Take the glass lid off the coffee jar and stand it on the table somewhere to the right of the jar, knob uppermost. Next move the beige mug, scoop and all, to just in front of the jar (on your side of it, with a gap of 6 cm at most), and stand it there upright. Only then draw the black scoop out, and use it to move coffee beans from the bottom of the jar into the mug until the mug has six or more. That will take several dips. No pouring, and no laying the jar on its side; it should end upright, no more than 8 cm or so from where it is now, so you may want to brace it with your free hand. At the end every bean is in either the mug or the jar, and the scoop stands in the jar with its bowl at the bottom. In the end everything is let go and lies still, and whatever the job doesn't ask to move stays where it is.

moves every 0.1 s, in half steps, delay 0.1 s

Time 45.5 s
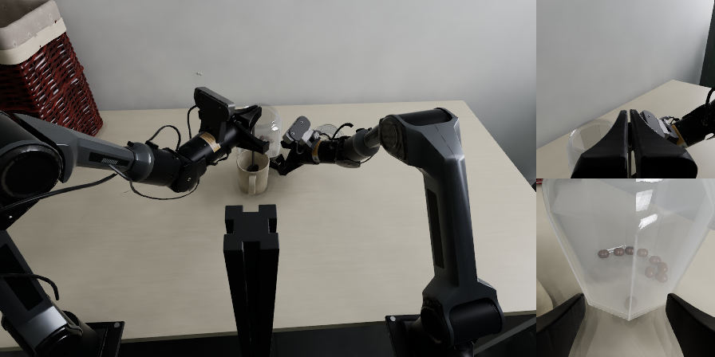C549 R509658413427548550556500583079 L500604387562502578578508438003

L553518466522514539499
L519500494504504516499
L476468527482490484499
L447438546472480463499
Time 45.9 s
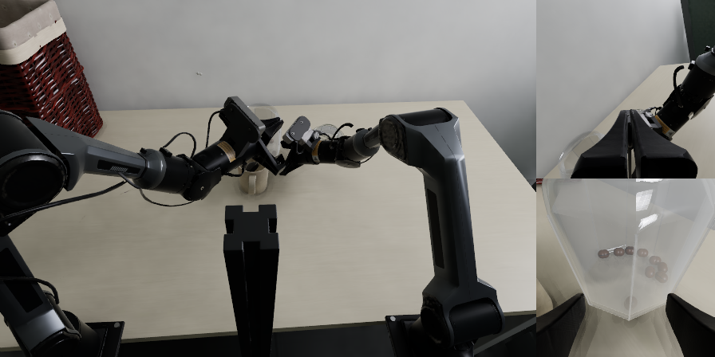C549 R509658413427548550556500583079 L509605381568506573568531434003

L424416559466474447499
L411410562462472440499
L411404562469476442499
L418398561477478448499
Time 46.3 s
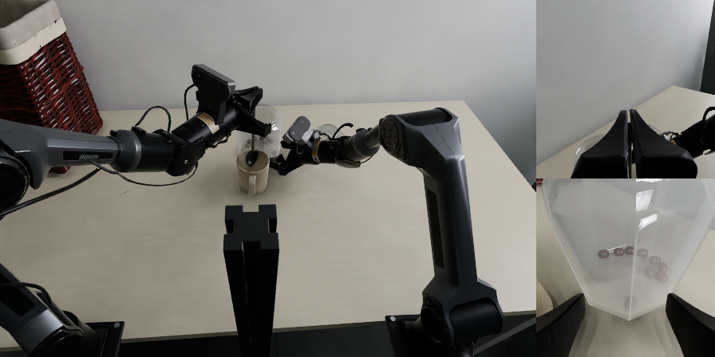C549 R509658413427548550556500583079 L497590389559501581581501441003

L446402574490482463499
L469410588498486474499
L492444610499488487499
L505482628496488496499
